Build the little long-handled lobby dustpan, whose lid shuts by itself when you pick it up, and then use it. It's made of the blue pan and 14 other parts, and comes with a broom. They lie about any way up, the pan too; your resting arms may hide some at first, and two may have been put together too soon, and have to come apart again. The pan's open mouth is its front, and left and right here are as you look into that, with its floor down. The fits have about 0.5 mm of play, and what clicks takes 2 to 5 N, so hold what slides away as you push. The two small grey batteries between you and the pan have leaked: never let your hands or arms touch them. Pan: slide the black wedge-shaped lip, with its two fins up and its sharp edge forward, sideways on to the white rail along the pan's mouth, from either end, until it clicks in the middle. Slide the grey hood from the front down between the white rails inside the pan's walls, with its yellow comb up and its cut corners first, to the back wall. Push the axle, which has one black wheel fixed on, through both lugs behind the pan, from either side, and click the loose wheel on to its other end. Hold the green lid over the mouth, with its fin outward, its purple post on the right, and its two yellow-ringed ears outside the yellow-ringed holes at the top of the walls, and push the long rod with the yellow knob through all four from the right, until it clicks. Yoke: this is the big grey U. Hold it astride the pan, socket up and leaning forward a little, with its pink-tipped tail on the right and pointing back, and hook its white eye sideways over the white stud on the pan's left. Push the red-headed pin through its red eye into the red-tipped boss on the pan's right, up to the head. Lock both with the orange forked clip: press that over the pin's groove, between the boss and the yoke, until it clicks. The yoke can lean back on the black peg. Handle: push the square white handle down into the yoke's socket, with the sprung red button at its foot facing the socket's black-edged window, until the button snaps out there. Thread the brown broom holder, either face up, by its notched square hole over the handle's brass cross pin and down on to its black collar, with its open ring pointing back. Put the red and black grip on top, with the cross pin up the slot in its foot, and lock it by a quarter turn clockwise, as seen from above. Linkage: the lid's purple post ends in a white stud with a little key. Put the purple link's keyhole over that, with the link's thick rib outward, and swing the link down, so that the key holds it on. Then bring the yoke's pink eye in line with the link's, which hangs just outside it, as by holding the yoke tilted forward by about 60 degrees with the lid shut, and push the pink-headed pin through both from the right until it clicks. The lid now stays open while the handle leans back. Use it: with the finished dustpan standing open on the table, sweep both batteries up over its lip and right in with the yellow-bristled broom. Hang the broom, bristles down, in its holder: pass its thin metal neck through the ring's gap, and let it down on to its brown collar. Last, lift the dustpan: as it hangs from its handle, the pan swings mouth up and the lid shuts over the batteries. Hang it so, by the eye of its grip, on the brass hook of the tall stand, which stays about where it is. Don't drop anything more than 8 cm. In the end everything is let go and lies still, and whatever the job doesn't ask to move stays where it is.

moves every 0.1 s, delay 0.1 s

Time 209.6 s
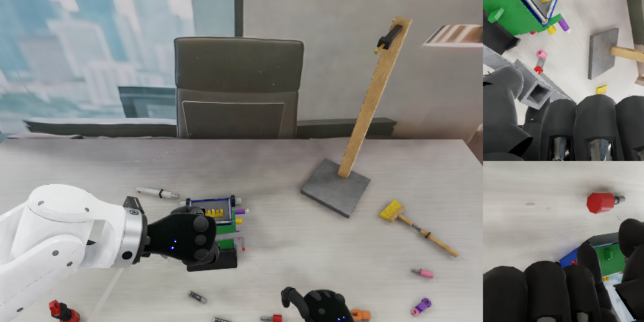C547 R527661295423564507491500400026e615583228 L484625316498592540599497511017e390588243

L505497501501502501490e497491511
Le495491506
L498500502
hold
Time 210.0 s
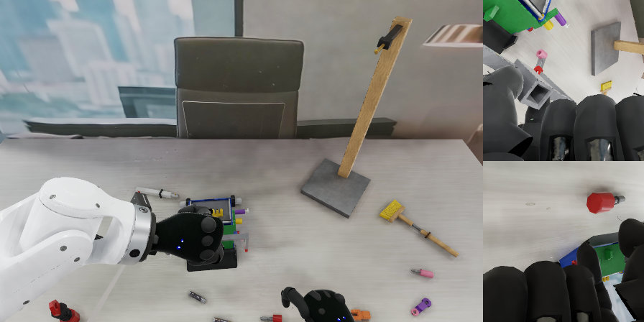C547 R527661295423564507491500400026e615583228 L486624316498591541600499508017e390586247

hold
hold
hold
R494510501
R489519502501501500500
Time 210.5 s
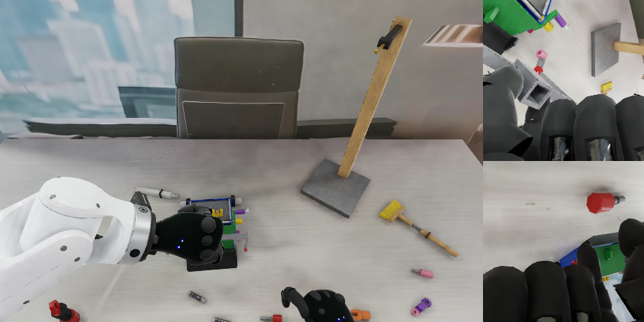C547 R527661295424564507491500400026e614584228 L486624316497591541600499508017e390586247

R488519501
R490514501
R492511501
R493510501
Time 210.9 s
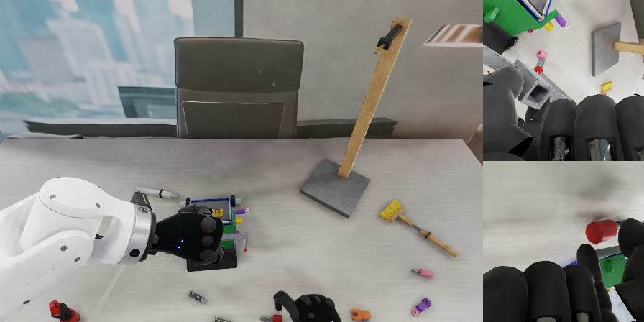C547 R523668295424564509490501401026e610590228 L486624316497591541600499508017e390586247

R495506500500500501472
R498502500500500500472
R499501500500500500491
R500500500500500500491
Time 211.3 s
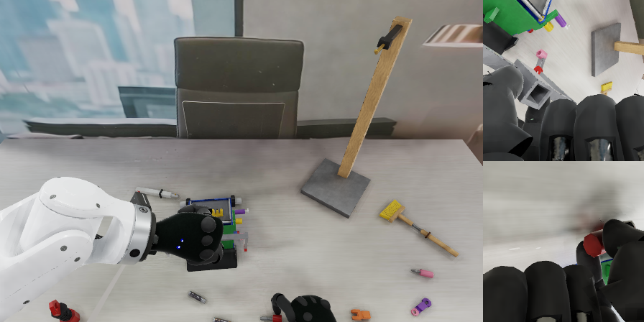C547 R522669295424564509490501401013e609591228 L486624316497591541600499508017e390586247

R500500499500500500491
R500492499
R499483500
R500479500
R502478501
R502487500
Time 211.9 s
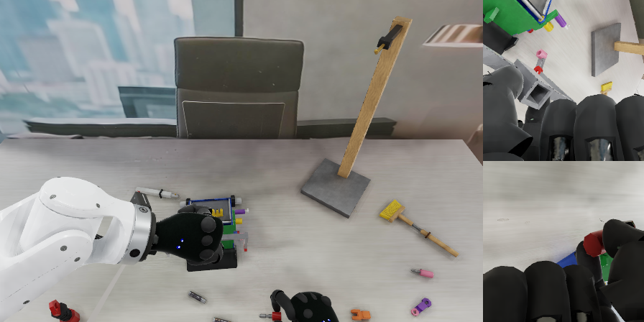C547 R521663295423564509490502401013e611589228 L486624316497591541600499508017e390586247

R502496500
hold
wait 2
R500501515497498501491 L499507503
R499502530496497503491 L498514507
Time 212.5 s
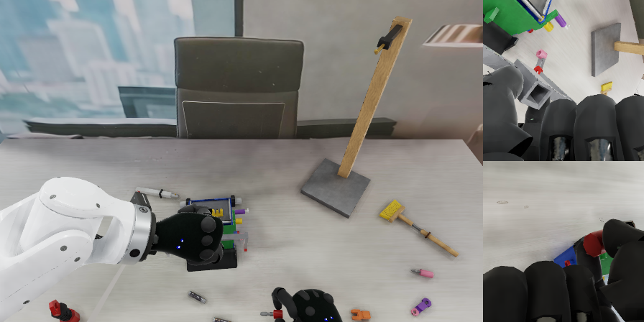C547 R521661296423564507491500400013e612587228 L486624317497591541600499508017e390586247

R501498537499498503491 L498515507
R499499536498498503491 L500514507e499495507
R498500537497497503491 L501514507e500495508
R499499536498498503491 L498513507
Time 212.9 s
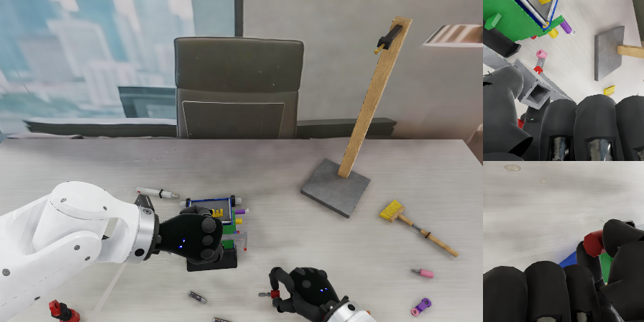C547 R521663308420561500495493400013e610589234 L485630320498591541600499508017e390586249

R499499537498498503491 L499507503
R498500538497497503491 L501502500
R498498536498498503491
R498498536498498503491
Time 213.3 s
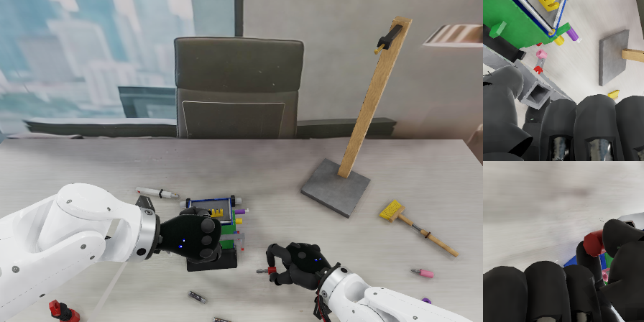C547 R521663321418557494499488401013e606592241 L484633321497591541600500509017e390585250

R498500535497497503491 Le498494505
R498499535498498503491 Le497493505
R498498523 L498500501
R498498517499499502491
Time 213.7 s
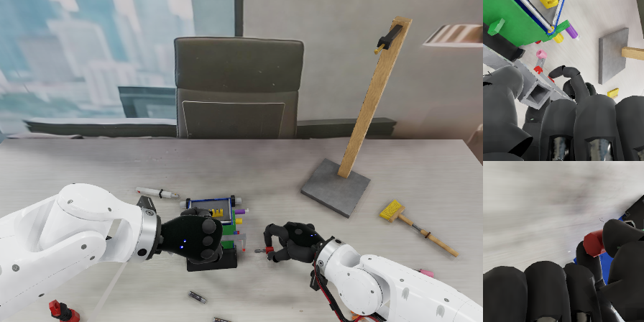C547 R520664333416554489503484401013e601595248 L485633321497591541600499508017e389584251

R498500516498498502491
R499499518
R498498516499499501491
R498499512
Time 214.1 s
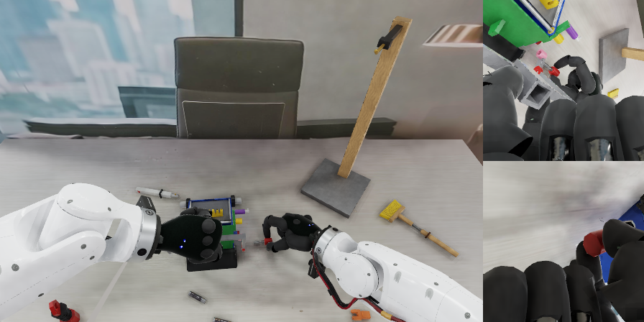C547 R520664339416552486505481402013e598596252 L485633321497591541600500508017e389584251

R499498511500500501491e492505504 Le498494504
R498499509499500502491e493505503 Le498494504
R498500508
R498501508499499501491
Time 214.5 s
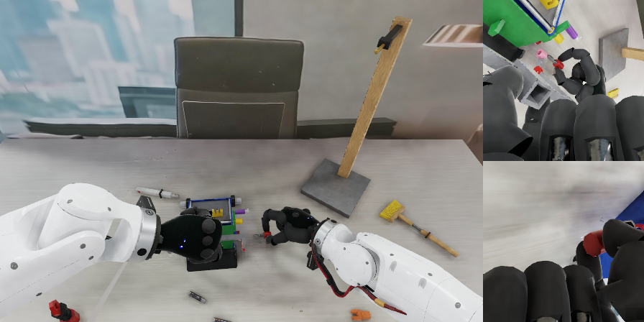C547 R520664342415550485506480402013e596597254 L485633321497591541600500508017e389582252

R498498507
R499498504
hold
hold
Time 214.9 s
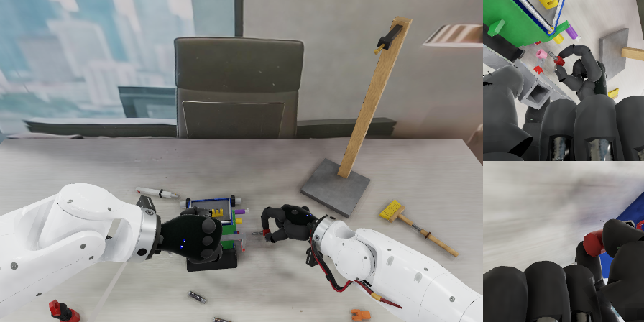C547 R519664344415549484507479402013e594597255 L485633321497591541600500508017e389582252

hold
L499501509
L499502517
L498502520
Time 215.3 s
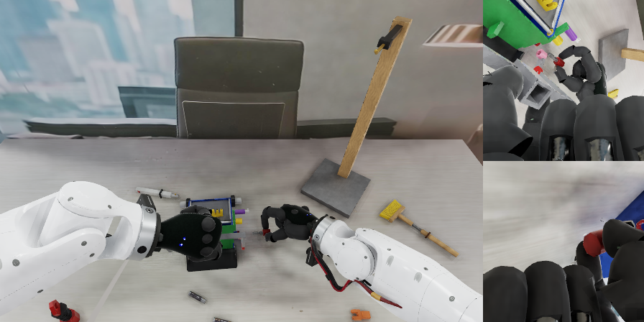C547 R519664344415549484507479402013e594597255 L484633323497591541600499508017e389582253

L498503519
L498505515
L498507512
L498507508
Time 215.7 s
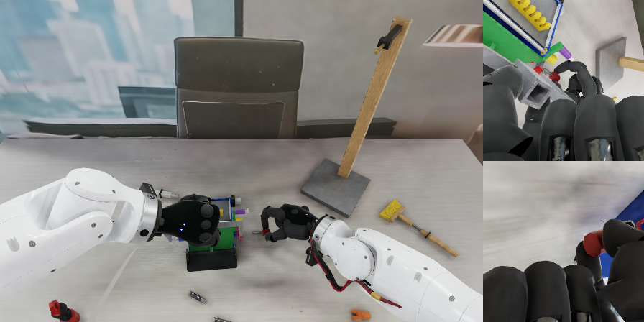C547 R519664344415549484507479402013e594597256 L483634330497591541600500508017e391583256

L497507507500500499490
L499504504
L497504502500501497490
L496504501501502495490
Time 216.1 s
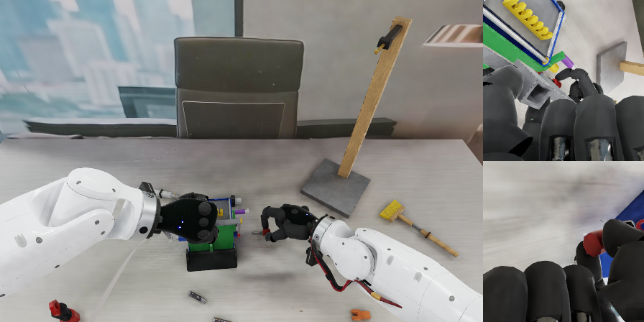C547 R519664344415549484507479402013e594597256 L483636332499591542600498508017e391583256

L493506501500501497490
L494506500499501497490
L494505501500502495490
L494506501500502497490
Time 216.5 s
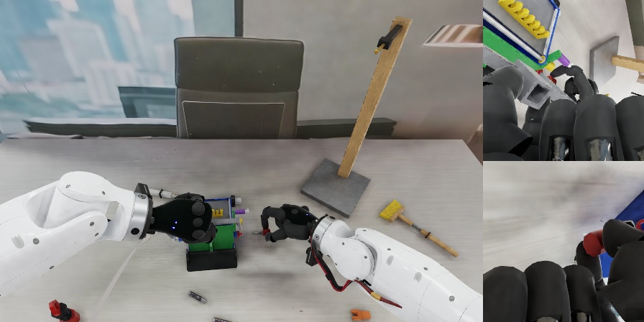C547 R519664344415549484507479402013e594597256 L481637333506590543599491505017e390582255

L496505499
L499502499
hold
hold
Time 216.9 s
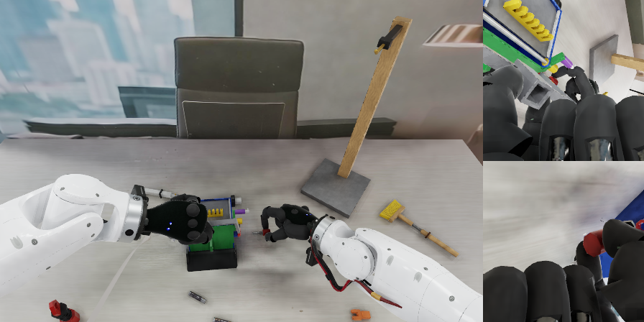C547 R519664344415549484507479402013e594597256 L480638333508590543599489504017e390582255

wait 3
L501500500
L503501499
L504501499
L504500500
L504500500
L504500501
L505501501500499502490
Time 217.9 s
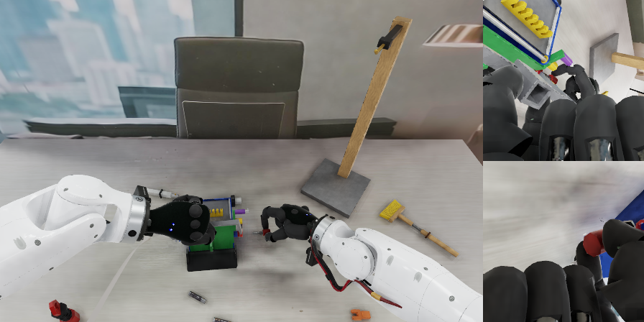C547 R519664344415549484507479402013e594597256 L481639333508590542599489504017e391583255

L506502502500498504490
L508502501500498504490
L508501502500498504490
L508501502500499505490
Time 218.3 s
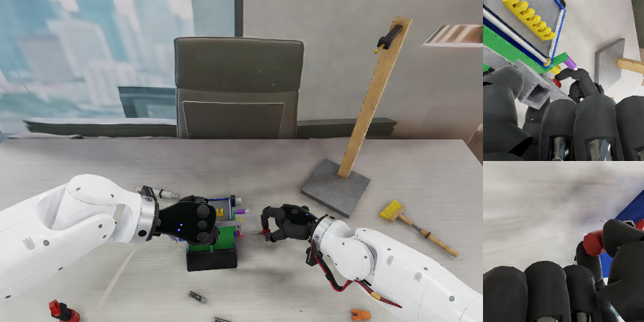C547 R519664344415549484507479402013e594597256 L483640333502591542600495507017e392584257

L509501502500499505490
L507499501
L506498500
L503498501
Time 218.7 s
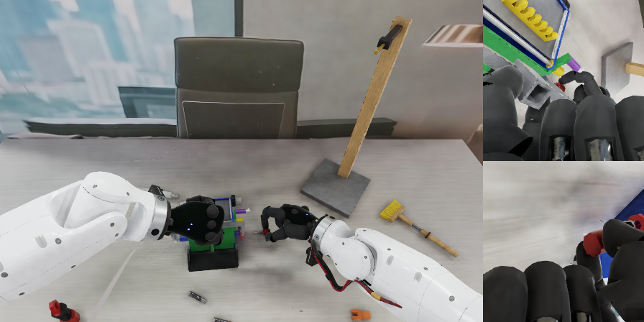C547 R519664344415549484507479402013e594597256 L485641334496591541600500509017e395586259

L502498501
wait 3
L500499500500499499490
L499499500
L498499500
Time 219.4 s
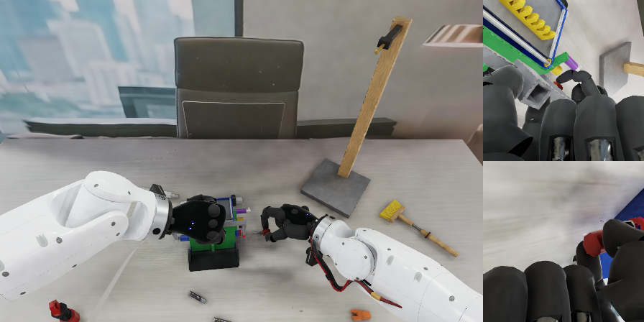C547 R519664344415549484507479402013e594597256 L486640334497591542600500509017e395586259

L499499501
L501500501
L502500500
L503500500
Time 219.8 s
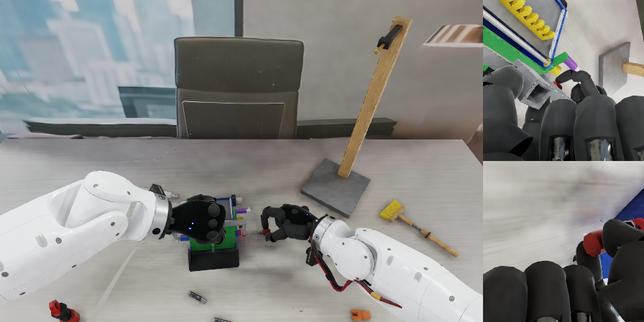C547 R519664344415549484507479402013e594597256 L486640334497591542600500509017e395586259

L504500500
L504500500
L502500500
hold
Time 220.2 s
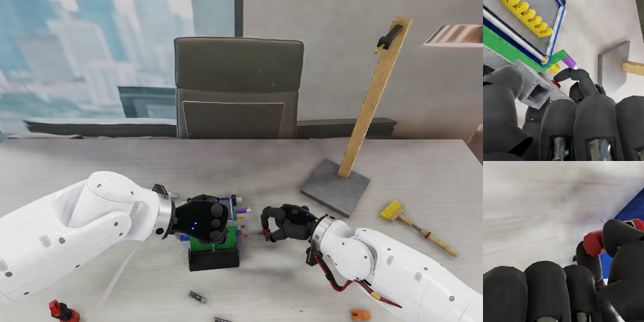C547 R519664344415549484507479402013e594597256 L487640334497591542600499509017e396586259

hold
hold
L500500501500499500490
L499500501
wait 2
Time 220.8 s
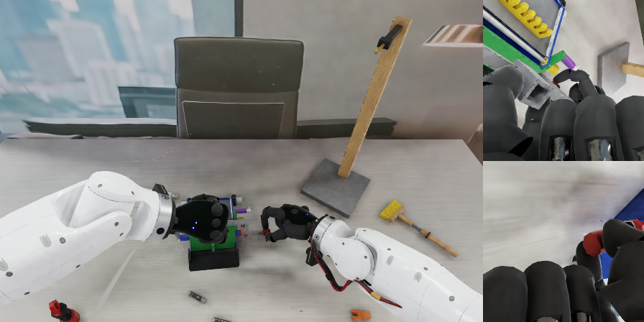C547 R519664344415549484507479402013e594597256 L487640334496591542600500510017e396586259

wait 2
R498500501500500499491
R496500502
R495500502500500498491
R495500501
R496499500
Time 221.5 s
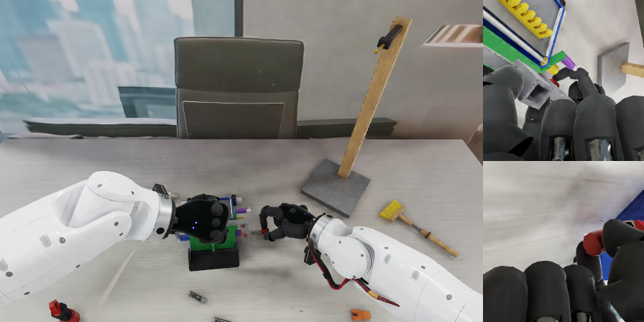C547 R518664345415551484506479402013e594597256 L487640334496591542600499510017e396586259

R498500500
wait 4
R498500500
R497500500
R496500500
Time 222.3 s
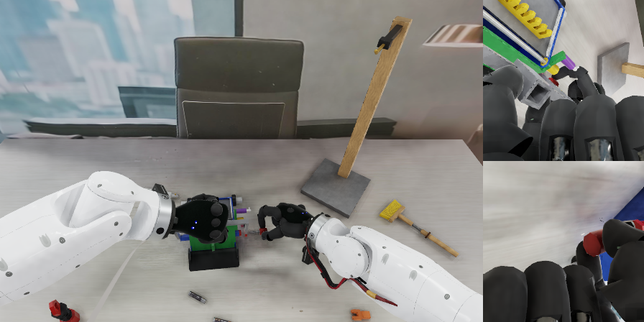C547 R517664345416551484506479402013e593598256 L487640334496591542600499510017e396586259

R495500499
R495500499
R495499499
R496500499
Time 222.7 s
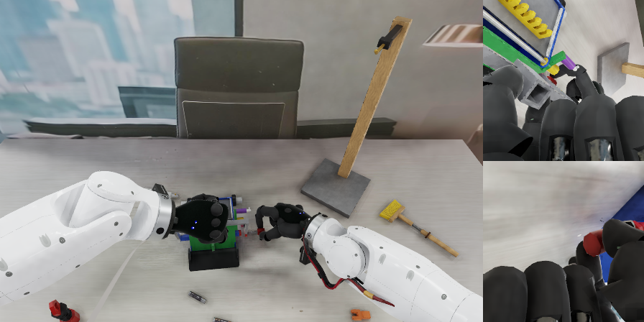C547 R516664345416551484506479402013e593598257 L487640334496591542600499510017e396586259

R496500499
R497500500
hold
hold
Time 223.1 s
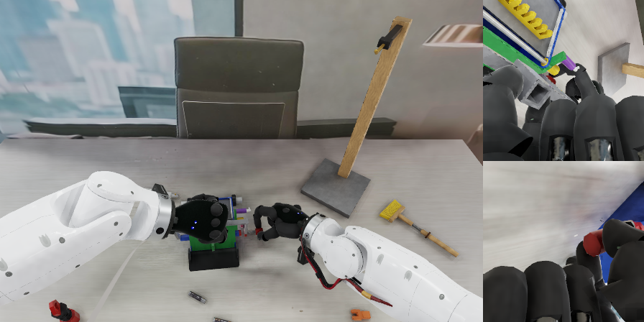C547 R515664345416551484506479402013e592598257 L487640334496591542599500510017e396586259

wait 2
R498500500
R497500500500500499491
R496500499
R495500499
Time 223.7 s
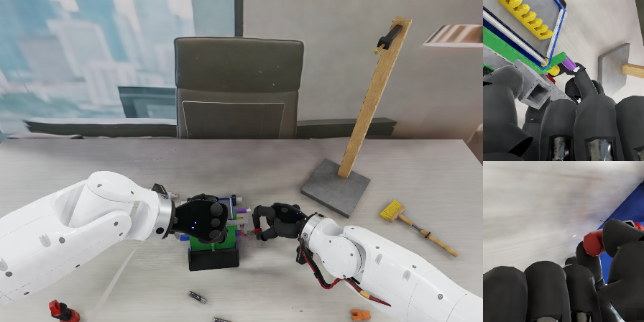C547 R514664345416552484506479402013e592598257 L487640334496591542599500510017e396586259

R495500499
R495500499
R495500499
R495500499
